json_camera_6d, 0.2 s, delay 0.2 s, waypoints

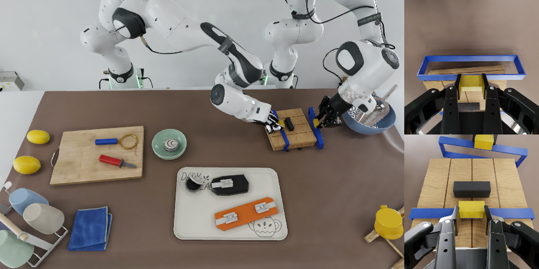R 310 -41 1047, 77 26 58, 16 81 -57, 34. L 469 -48 1037, -25 52 82, 2 85 -53, 34. Camera 891, 1 -58 -81
{"right": {"position": [0.310, -0.041, 1.047], "rotation": [0.617, -0.533, -0.579, 0.162, 0.806, -0.570], "gripper": 0.034}, "left": {"position": [0.469, -0.048, 1.037], "rotation": [0.968, 0.114, 0.224, 0.023, 0.848, -0.529], "gripper": 0.034}}

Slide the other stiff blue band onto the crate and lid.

{"right": {"position": [0.313, -0.038, 1.050], "rotation": [0.609, -0.538, -0.583, 0.168, 0.806, -0.568], "gripper": 0.000}, "left": {"position": [0.458, -0.056, 1.035], "rotation": [0.963, 0.129, 0.236, 0.025, 0.831, -0.556], "gripper": 0.000}}
